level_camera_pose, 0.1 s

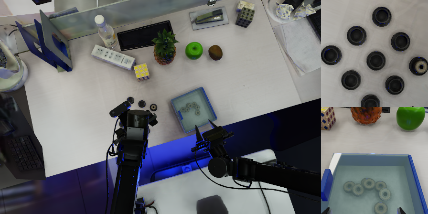R 174 775 32, -35 37 86, 92 -2 38, 53. L -93 746 40, -18 92 36, 84 -5 54, 72. Camera 882, 1 99 13, 100 -1 0
R544694258465537586592498538053 L477686260482592536584495554072

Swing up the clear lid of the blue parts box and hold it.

R539695257465540585592498538048 L478686261485595526582497557072
